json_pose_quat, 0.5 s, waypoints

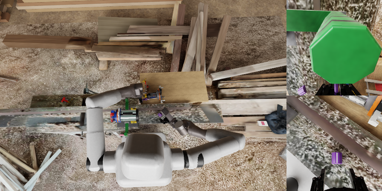R 295 -171 56, 44 36 -82, 63 -78 0, 52. L 442 6 99, 3 -10 -99, 100 6 2, 11. Camera 55 -8 1349, 32 0 -95, -3 -100 -1
{"right": {"position": [0.295, -0.171, 0.056], "rotation": [0.100, -0.899, -0.319, -0.283], "gripper": 0.052}, "left": {"position": [0.442, 0.006, 0.099], "rotation": [0.045, 0.685, 0.727, -0.026], "gripper": 0.011}}

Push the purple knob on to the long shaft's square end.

{"right": {"position": [0.315, -0.155, 0.020], "rotation": [0.100, -0.899, -0.319, -0.282]}, "left": {"position": [0.442, 0.007, 0.099], "rotation": [0.049, 0.685, 0.726, -0.027], "gripper": 0.000}}
